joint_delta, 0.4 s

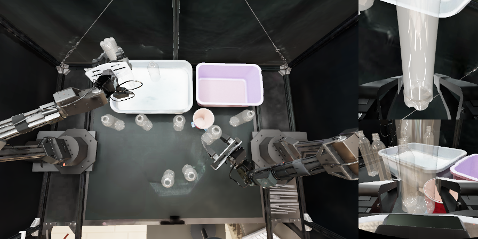R joints 31 0 60 81 -77 -29, 53 -134 167, 70 70 -13, 71 -71 -4, 50. L joints 29 -11 26 70 60 73, 350 225 281, 88 3 -47, -16 96 -23, 50. Camera -2 0 857, 18 -3 -98, 0 -100 3

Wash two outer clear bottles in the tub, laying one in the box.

R159338501123897310475 L500500500500500500475
